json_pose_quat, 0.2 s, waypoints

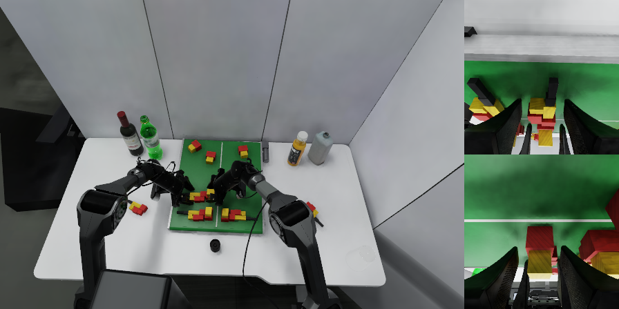R 394 34 63, 1 52 -86, -100 1 -1, 49. L 386 113 50, 0 -55 -84, 100 0 0, 53. Camera -88 -39 1027, 57 0 -82, 4 -100 3
{"right": {"position": [0.394, 0.034, 0.063], "rotation": [0.195, -0.680, 0.682, 0.186], "gripper": 0.049}, "left": {"position": [0.386, 0.113, 0.050], "rotation": [0.201, 0.676, 0.679, -0.202], "gripper": 0.053}}

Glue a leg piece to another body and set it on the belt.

{"right": {"position": [0.393, 0.034, 0.061], "rotation": [0.188, -0.679, 0.685, 0.187]}, "left": {"position": [0.388, 0.117, 0.051], "rotation": [0.200, 0.678, 0.680, -0.196], "gripper": 0.054}}
